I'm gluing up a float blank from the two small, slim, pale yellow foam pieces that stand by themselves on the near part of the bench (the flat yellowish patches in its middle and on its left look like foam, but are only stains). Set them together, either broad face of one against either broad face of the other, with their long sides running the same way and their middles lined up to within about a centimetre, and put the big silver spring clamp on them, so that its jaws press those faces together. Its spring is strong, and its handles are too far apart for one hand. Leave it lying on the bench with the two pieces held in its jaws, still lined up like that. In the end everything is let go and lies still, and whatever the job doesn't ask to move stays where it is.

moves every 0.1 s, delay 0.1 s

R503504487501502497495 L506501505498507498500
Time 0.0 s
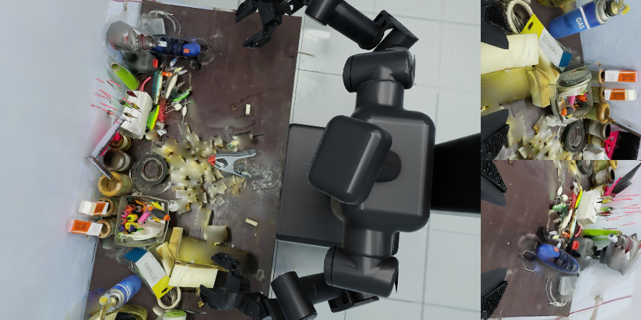C584 R492758385422559477473502596083e611734360 L467759192425560528536501593082e585747187

R506509475501504494495 L513503511496515496500
R506510466501503494490 L515504511495517495495
R506510466502503494492 L516505510495517494495
R507510466502503494489 L516504511495517495493
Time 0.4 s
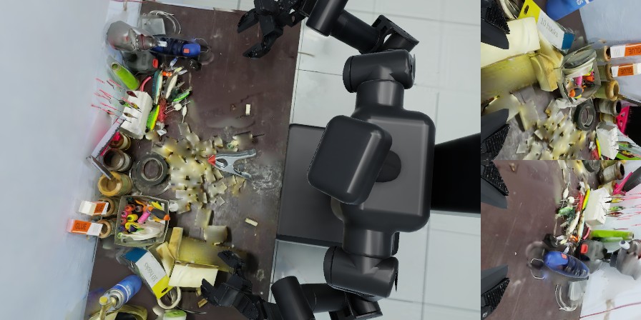C584 R494762377426565483479502598076e612735357 L472760197436566540555503584081e585744178

R507509466501504494493 L515505511495517495495
R506509466501504493490 L516505511495517495495
R504508465502503494493 L516505511495517495500
R504508465501503495493 L516506512495517494495
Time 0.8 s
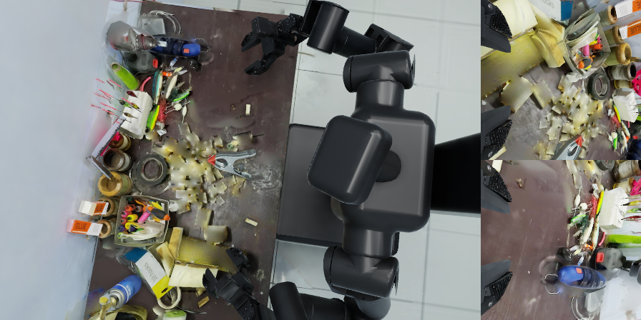C584 R497766366432572489486501599066e611738354 L477761201450572548572504570075e584738167

R506510465500502497500 L516507512495518494500
R502504478500501496500 L509505507497510497500
R504505478500502493500e492481542 L509506506497510497500
R506506483502507491500e484482545 L514507510496515495500
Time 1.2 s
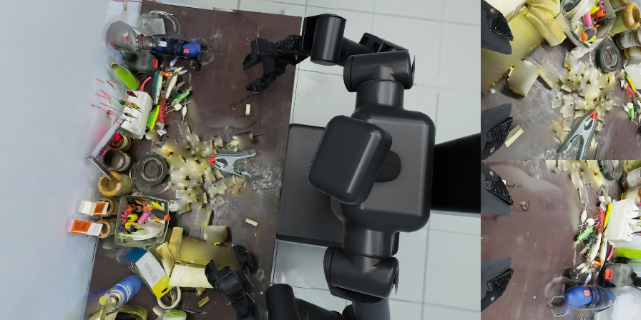C584 R499770352435576491487502599060e609741351 L483763206467578553586502551070e580731158

R510507473501508490500e479489535 L516508512495517497500
R514506465501509489500e480487534 L515509512494517499500
R517507459501510487500e482483537 L517511512493518499500
R520510456500510486500e481481537 L516511511493518499500
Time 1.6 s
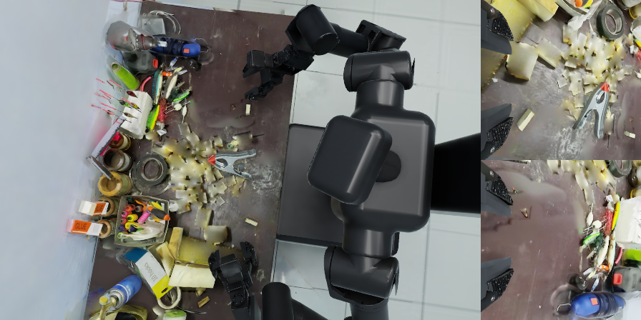C584 R499773346438579495491500600060e606738358 L488766210481582553595502532070e576727152

R524515455500511483500e479483534 L517512511493517499500
R526520456500510482500e476488526 L516513511493517499500
R522518471500506486500e483490519 L516513512493518499500
R511510486500500494500 L516513511493518500500
